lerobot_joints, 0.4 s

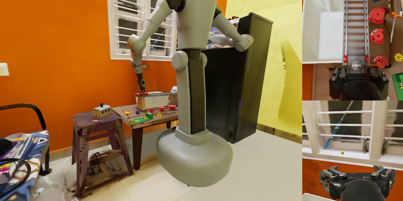R joints -105 59 70 133 41 -32 -23, 419 -347 641, 93 25 -28, 26 -97 -1, 102. L joints 51 -54 9 -78 30 19 69, 397 200 195, -1 -24 -97, -100 3 1, 49. Camera -814 885 450, 81 -53 -25, -54 -84 1
{"right_j1.pos": -105.5, "right_j2.pos": 58.7, "right_j3.pos": 69.8, "right_j4.pos": 132.5, "right_j5.pos": 40.6, "right_j6.pos": -31.9, "right_j7.pos": -22.6, "right_grip.pos": 100, "left_j1.pos": 51.1, "left_j2.pos": -54.2, "left_j3.pos": 8.6, "left_j4.pos": -78.1, "left_j5.pos": 29.7, "left_j6.pos": 18.7, "left_j7.pos": 68.6, "left_grip.pos": 48}

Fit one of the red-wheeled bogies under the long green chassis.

{"right_j1.pos": -105.5, "right_j2.pos": 58.7, "right_j3.pos": 69.8, "right_j4.pos": 132.5, "right_j5.pos": 40.6, "right_j6.pos": -31.9, "right_j7.pos": -22.6, "right_grip.pos": 100, "left_j1.pos": 51.1, "left_j2.pos": -54.2, "left_j3.pos": 8.6, "left_j4.pos": -78.1, "left_j5.pos": 29.7, "left_j6.pos": 18.7, "left_j7.pos": 68.6, "left_grip.pos": 0}
